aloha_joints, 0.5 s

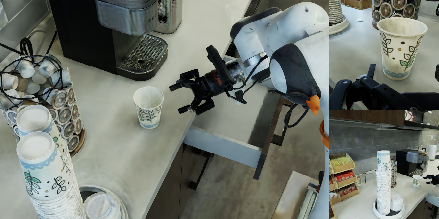R joints -27 23 -20 -123 84 95 32, 538 -203 75, 66 70 -28, 73 -68 2, 88. Camera 155 507 996, 32 -55 -77, -86 -50 0
[-0.466, 0.410, -0.346, -2.146, 1.473, 1.665, 0.566, 0.99]

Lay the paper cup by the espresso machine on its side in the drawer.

[-0.464, 0.418, -0.346, -2.138, 1.480, 1.647, 0.582, 1.00]
